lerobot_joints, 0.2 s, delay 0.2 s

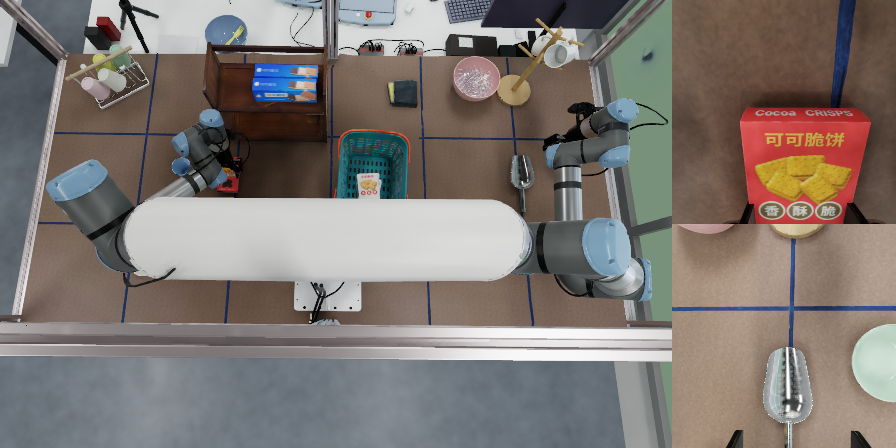R joints 96 -95 96 -95 141 -8, 445 -833 237, 2 13 -99, 0 -99 -13, 87. L joints -46 -106 -89 -92 -137 -41, 409 422 22, -38 1 -93, -2 -100 0, 75. Camera -152 -17 1611, 22 -1 -98, 0 -100 1
{"right_j1.pos": 96.0, "right_j2.pos": -95.3, "right_j3.pos": 96.0, "right_j4.pos": -94.7, "right_j5.pos": 141.1, "right_j6.pos": -7.5, "right_grip.pos": 100, "left_j1.pos": -46.1, "left_j2.pos": -106.2, "left_j3.pos": -89.2, "left_j4.pos": -92.3, "left_j5.pos": -137.3, "left_j6.pos": -41.3, "left_grip.pos": 85}

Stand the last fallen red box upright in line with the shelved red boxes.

{"right_j1.pos": 96.0, "right_j2.pos": -95.3, "right_j3.pos": 96.0, "right_j4.pos": -94.7, "right_j5.pos": 141.1, "right_j6.pos": -7.5, "right_grip.pos": 100, "left_j1.pos": -37.5, "left_j2.pos": -91.6, "left_j3.pos": -107.7, "left_j4.pos": -114.6, "left_j5.pos": -107.9, "left_j6.pos": -62.4, "left_grip.pos": 85}
